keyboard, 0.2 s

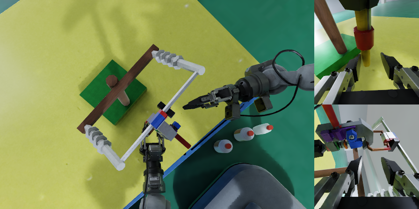R 87 630 121, -92 -26 -29, 25 -97 8, 40. L -24 880 95, -6 32 94, 99 9 3, 38. Camera 957, 0 98 19, 100 0 0

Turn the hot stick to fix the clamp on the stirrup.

L> a2 r1 w1 k1 e8 j1 x1
